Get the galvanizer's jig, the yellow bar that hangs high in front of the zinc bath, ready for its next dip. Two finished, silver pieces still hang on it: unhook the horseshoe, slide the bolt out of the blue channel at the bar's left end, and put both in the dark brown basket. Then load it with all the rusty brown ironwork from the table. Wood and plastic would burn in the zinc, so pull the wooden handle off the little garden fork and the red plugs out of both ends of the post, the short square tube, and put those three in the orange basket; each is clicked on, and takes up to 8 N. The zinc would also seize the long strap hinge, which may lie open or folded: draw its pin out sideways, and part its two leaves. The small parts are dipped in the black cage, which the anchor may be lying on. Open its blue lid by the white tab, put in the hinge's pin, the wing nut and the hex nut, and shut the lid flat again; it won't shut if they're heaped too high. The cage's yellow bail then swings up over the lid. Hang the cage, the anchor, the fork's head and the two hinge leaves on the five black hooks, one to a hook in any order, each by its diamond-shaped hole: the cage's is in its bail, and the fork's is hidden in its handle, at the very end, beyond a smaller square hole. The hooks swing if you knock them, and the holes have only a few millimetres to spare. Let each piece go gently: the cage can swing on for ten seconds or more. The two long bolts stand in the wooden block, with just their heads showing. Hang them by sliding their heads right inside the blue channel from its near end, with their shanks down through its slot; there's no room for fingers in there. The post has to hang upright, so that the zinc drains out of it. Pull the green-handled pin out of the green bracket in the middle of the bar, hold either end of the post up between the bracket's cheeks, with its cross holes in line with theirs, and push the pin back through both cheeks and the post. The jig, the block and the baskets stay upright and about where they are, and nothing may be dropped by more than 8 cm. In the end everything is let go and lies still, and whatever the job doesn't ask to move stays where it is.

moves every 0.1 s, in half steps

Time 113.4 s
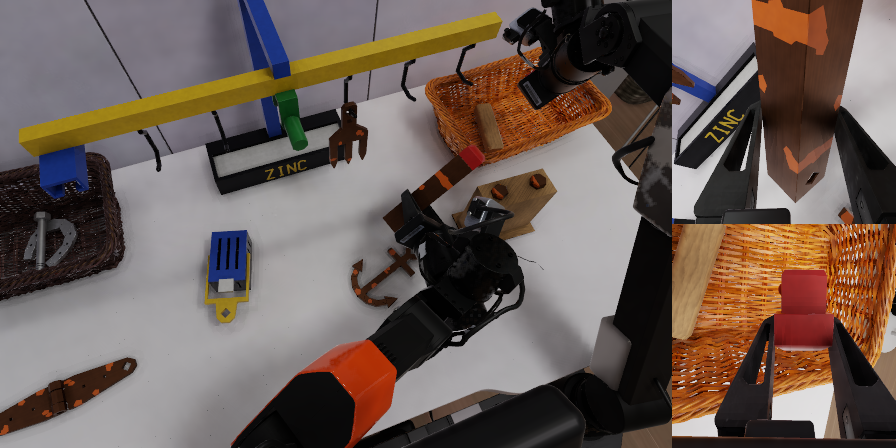C563 R589635382519583553580456541030 L532640331482524595575566498042

R504592527 L504498495
R502602529 L503500497
R503592520
R505578510
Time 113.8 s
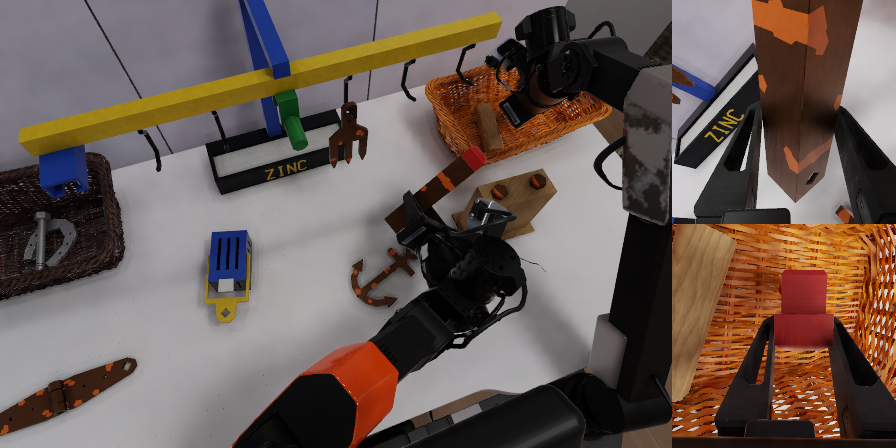C563 R589650386520583552580456540030 L533639331482524596575566498042

R505544504498502499516
R504518501501502498516
R503500503503502499514
hold
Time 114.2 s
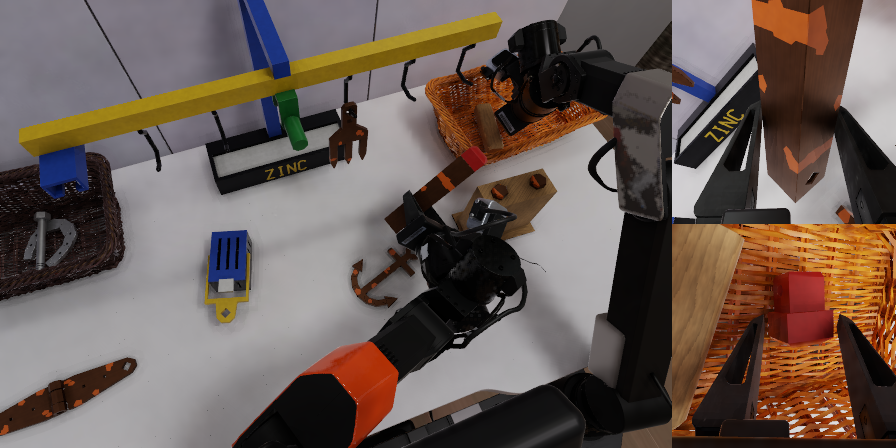C563 R589656387521583551580455540044 L532639331482524596575566498042

hold
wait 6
R501470492
R502438484
R502398477501498503500
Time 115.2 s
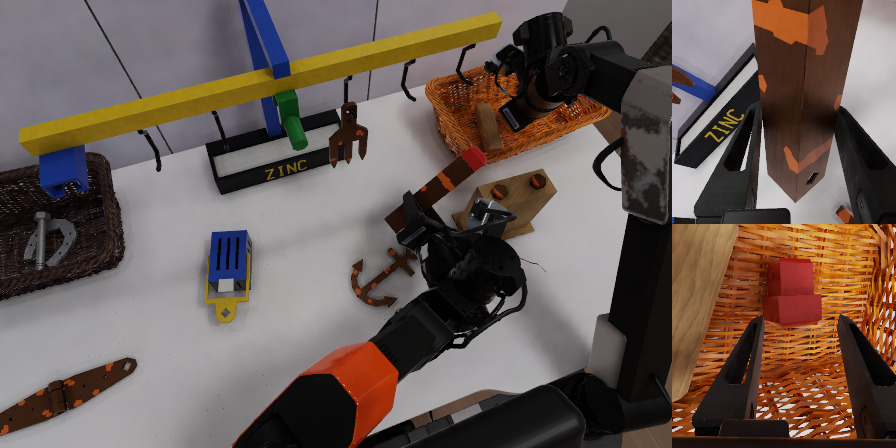C563 R590650384521584550580456541044 L532639331482524596575566498042

R502374473
R496388466502496511500
R487412461498494521500
R483444450493492529500
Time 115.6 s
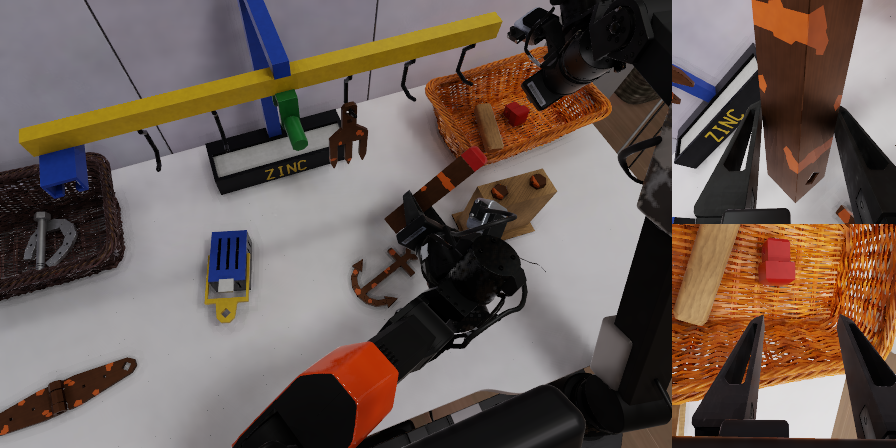C563 R587631377511586549582464544044 L532639331482524596575566498042

R476462446492488538500
R467466429489486550500
R462462416486484557500
R462454410486482559500
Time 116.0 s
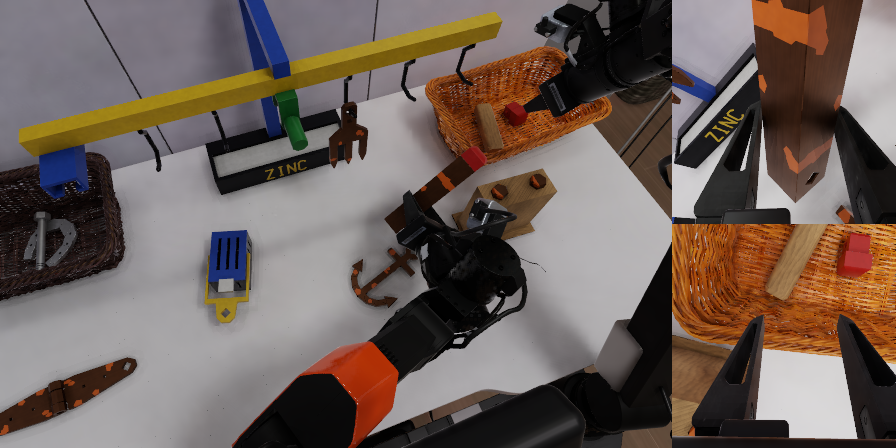C563 R579626364473587540583500555044 L532639331482524596575566498042

R460454409486482559500
R460458409486482559505
R460460409486482559505
R462460410486482559500
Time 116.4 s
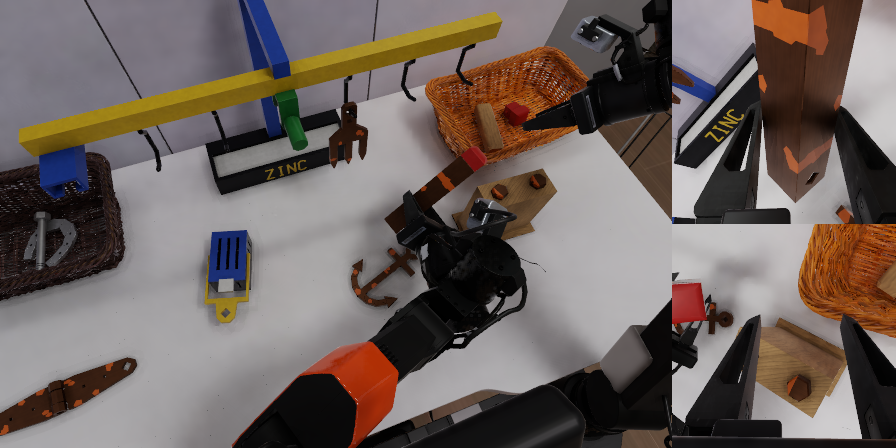C563 R570617347433570525566540564048 L532639331482524596575566498042

R459462411484482558500
R466472427486486548500
R470480443487490538500
R473500470493494519500
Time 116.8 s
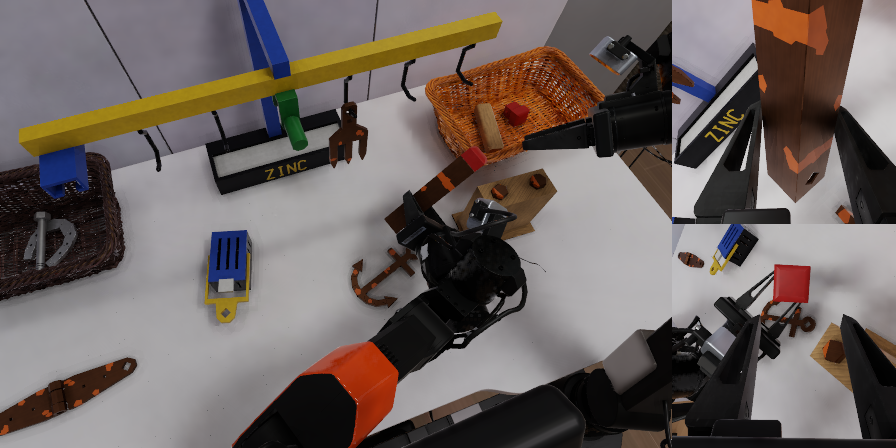C563 R563612334413548513544562565048 L532639331482524596575566498042

R472514489496496505500
R470518501
R469520503
R480512501
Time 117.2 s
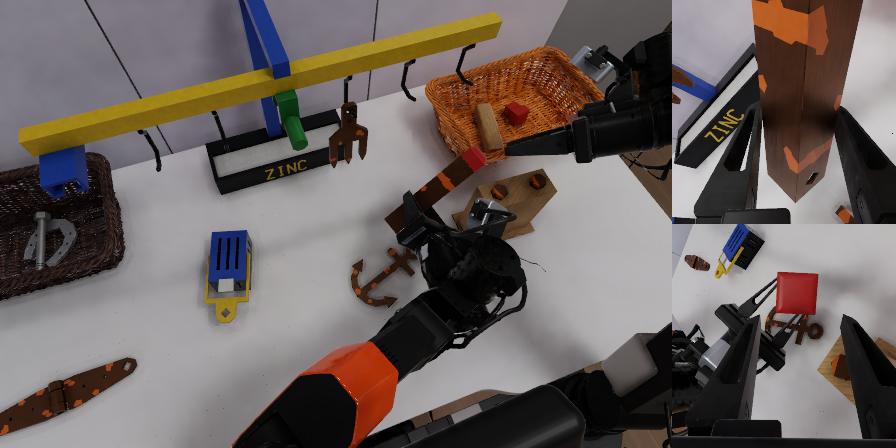C563 R558615334412547511542564564048 L532639331482524596575566498042

R491504496
hold
hold
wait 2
R483510500499500497500
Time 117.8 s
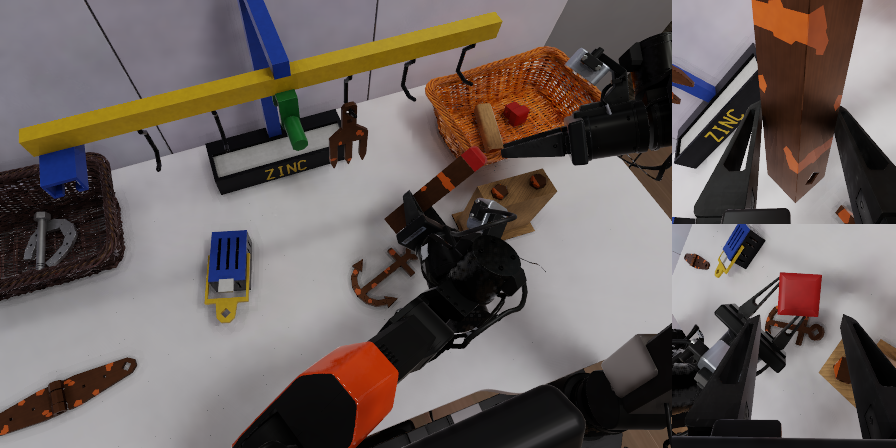C563 R557616334412547511542564564048 L533639331482524596575566498042

R470518501497502497500
R470516499
R477510498500500500500
R481510499
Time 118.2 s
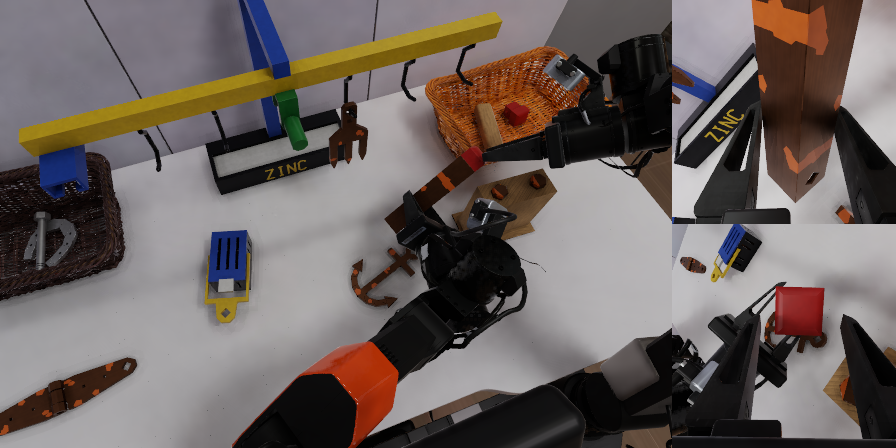C563 R552619335413548511544565562048 L533639331482524596575566498042

R483510500500502500500
R485508501
R486506499
R486506499
